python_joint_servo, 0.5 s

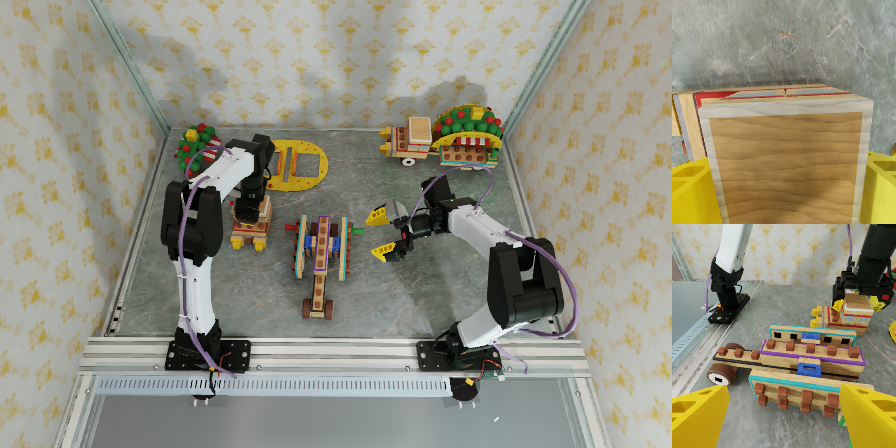R joints 11 89 52 -37 -75 -73, 245 -94 168, -12 96 -25, 99 12 -2, 74. L joints -11 123 97 -67 -11 -100, 395 237 56, 2 20 -98, 100 -8 0, 72. Camera -165 3 954, 49 -1 -87, 0 -100 1
right.servo_j([0.184, 1.557, 0.911, -0.646, -1.302, -1.272])
right.gripper.move(0.074)
left.servo_j([-0.190, 2.139, 1.695, -1.166, -0.197, -1.746])
left.gripper.move(0.072)

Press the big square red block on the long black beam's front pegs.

right.gripper.move(0.073)
left.servo_j([-0.209, 2.119, 1.841, -1.336, -0.197, -1.755])
left.gripper.move(0.071)
